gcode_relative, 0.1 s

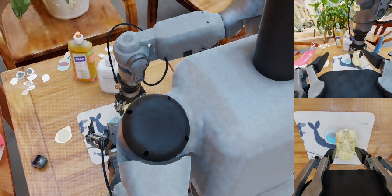R 382 108 52, 0 0 -100, -1 -100 0, 59. L 301 199 194, 95 -16 -27, -16 -99 2, 100. Camera -280 336 1021, 57 -24 -78, -40 -92 0

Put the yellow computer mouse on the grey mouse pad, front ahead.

T1 G91 G1 X1.7 Y3.6 Z-4.6 A-0.1 B-0.1 C-0.2 S18.4
